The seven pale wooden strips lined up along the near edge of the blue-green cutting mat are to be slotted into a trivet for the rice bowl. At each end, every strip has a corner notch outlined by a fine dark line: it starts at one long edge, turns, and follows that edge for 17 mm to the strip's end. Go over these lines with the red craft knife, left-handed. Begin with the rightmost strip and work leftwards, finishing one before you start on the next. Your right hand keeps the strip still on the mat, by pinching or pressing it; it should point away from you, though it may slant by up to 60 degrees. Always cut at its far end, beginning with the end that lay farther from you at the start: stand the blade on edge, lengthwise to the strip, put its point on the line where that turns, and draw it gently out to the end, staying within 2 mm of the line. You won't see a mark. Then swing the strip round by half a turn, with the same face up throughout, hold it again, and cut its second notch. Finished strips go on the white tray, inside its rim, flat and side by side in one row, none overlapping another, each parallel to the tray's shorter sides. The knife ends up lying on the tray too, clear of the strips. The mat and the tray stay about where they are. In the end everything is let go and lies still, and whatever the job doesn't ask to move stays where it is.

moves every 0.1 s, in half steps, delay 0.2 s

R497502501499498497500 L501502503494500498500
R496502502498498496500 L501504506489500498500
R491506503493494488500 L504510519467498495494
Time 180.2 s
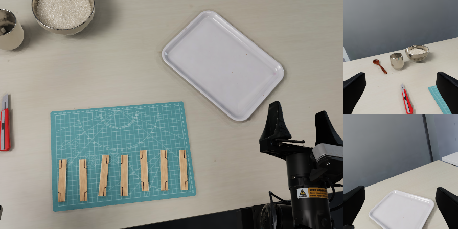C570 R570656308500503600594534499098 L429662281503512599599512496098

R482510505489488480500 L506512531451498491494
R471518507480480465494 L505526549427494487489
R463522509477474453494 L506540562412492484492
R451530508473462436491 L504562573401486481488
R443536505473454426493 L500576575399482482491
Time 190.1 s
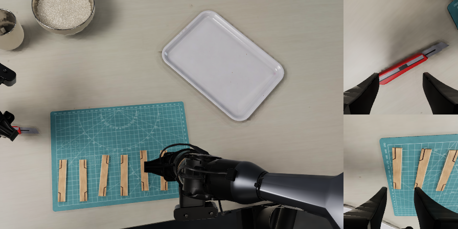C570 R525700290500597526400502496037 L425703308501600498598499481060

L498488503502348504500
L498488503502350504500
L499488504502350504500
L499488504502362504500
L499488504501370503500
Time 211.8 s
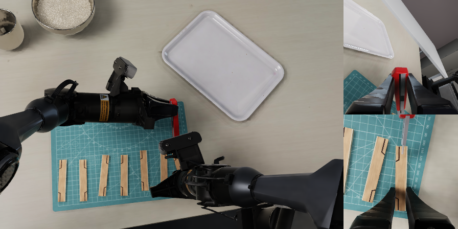C570 R526712285494597524596500527014 L519689318596524512526425439016

R503504499 L501506496
R503504499
R504504501
R503504502
R504504501
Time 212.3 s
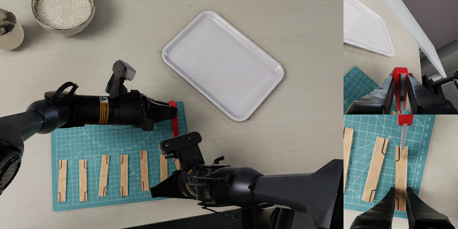C570 R526712285493597524596500527014 L519691317597523511525424440016

R504504501
R503504499
R504504501
R504504501
R504504501
R504504501 L498500499
R504504501 L498500496
R504504501 L496502495
R504504501 L496502495
R504504501 L499506497
R504504501 L500508500
R504504501 L500508500
R504504501 L498508499
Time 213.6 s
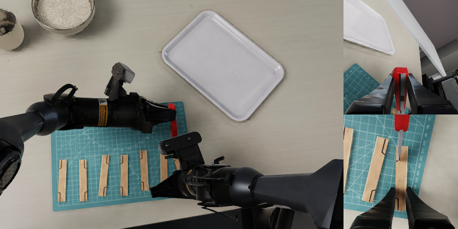C570 R526712285493597524596500527014 L518692316597523511525424440016

R504504501 L499506502
R504504501 L498506503
R504504501 L496506507
R504504501 L497506508
R504504501 L496504509
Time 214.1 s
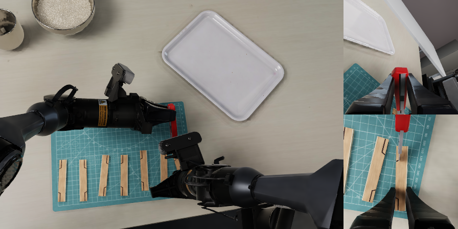C570 R526712285493597524596500527014 L518692316597523511525424440016

R504504501 L497504512
R504504501 L495504514
R504504501 L494504515
R504504501 L493504514
R504504501 L493504514
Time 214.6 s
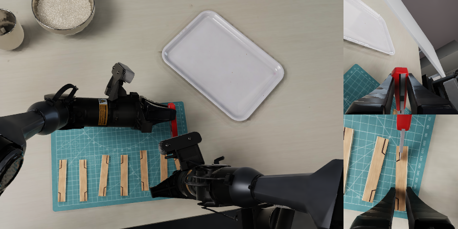C570 R526712285493597524596500527014 L518693317597522511524423440016

R504504501 L493504514
R504504501 L494504515
R504504501 L493504514
R504504501 L494504513
R504504501 L493504514
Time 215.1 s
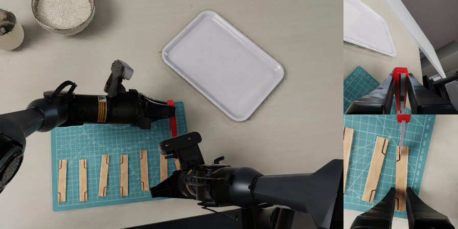C570 R526712285493597524596500527014 L518693319597522511524423440016

R504504501 L494504515
R504504501 L494504515
R504504501 L493504514
R504504501 L494504513
R504504501 L493502510
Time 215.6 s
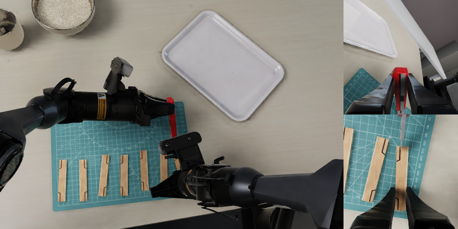C570 R526712285493597524596500527014 L517693320597522511524423440016

R504504501 L494504508
R504502501 L496502507
R504504501 L496502507
R504504501 L496502507
R504504501 L498502506
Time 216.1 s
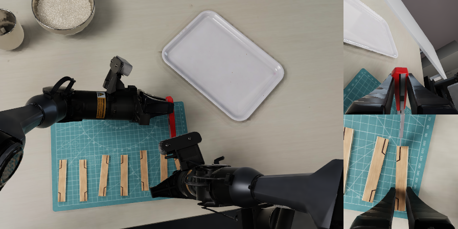C570 R526712285493597524596500528014 L517693321597522511524424440016

R504504501 L499502504
R504504501 L498502503
R504504501 L499502502
R504504501
R504504501
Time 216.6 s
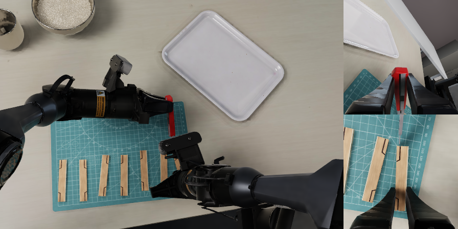C570 R526712285493597524596500528014 L517693321597523511525424440016

R504504501
R504504501
R504498501 L492494512499496502490
R504492501 L483490522499492502490
R504466501 L467478541499486502490
R503442502 L457464553501482503490
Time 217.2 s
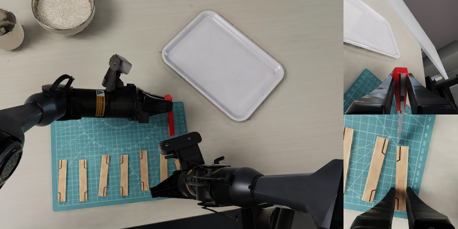C570 R526711285493597524596500528014 L515693323596524513527423442016

R510438514501508498490 L450458563501478503490
R515446527500514500490 L446458565502478504490
R536464558500528500490 L451468558501480503490
R550478583501538498490 L457474553499482504490
R570484610503552499490 L471478536501486503490
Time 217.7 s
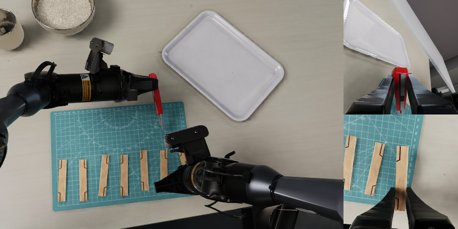C570 R531704290496597523598500518014 L505689336592527527538423448016

R582488628503560499490 L481478524503490502490
R591490640501566498490 L492480512
R594492643500568500490 L497482505
R593492648502568501490 L499482502
R594492646502568501490 L499482502
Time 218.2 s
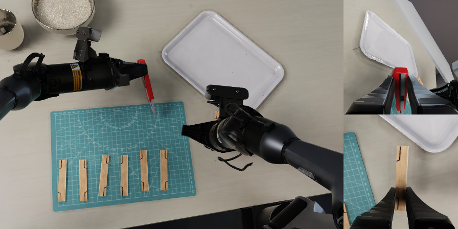C570 R547703312506597522597499478014 L502688339590529531542424451016

R587492632501562498490 L499482502
R580492617501558498490 L499484502
R562500583499544497490 L499488502
R547504559499530497490 L499492502
R529516532499516497490
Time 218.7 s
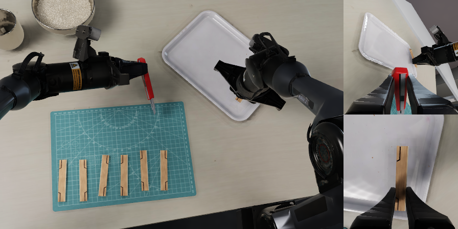C570 R563704339514597518579500439014 L502686339591529531541424449016

R518522520499508497490
R511520512
R505514513
R505506513
R506500509
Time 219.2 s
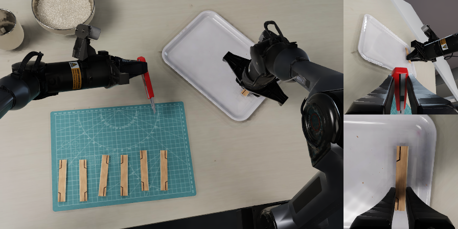C570 R566709341515598516576499435014 L502686339590528532541425449016

R507496507
R505494506
R505494506
R505494506
R505496506
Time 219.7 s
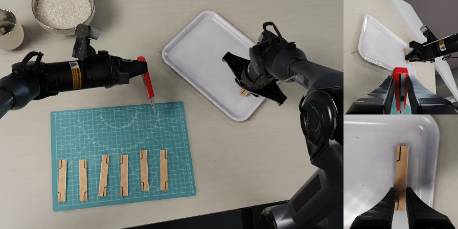C570 R566709341515598516576499435014 L502686340590528532541424449016

R504496505
R501496506
R499496504
R499496504
R499498504
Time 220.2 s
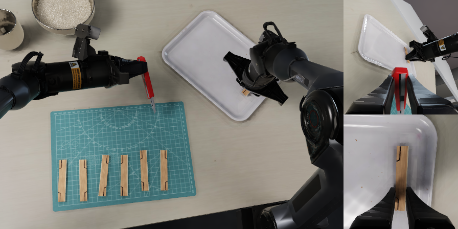C570 R566709341516597516576498434014 L502686340590528532541424449016

hold
hold
hold
hold
hold
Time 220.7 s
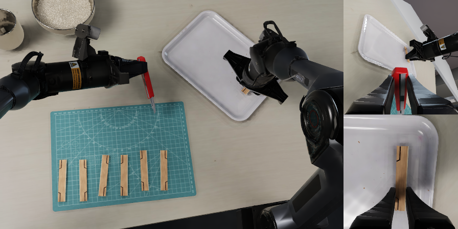C570 R566709342516597517575499434014 L502686340590528532542424449016

R503506499
R504512501
R502514501
R501514503
R499510502
R499506502
R499502502502500501514
R500498500502500501507
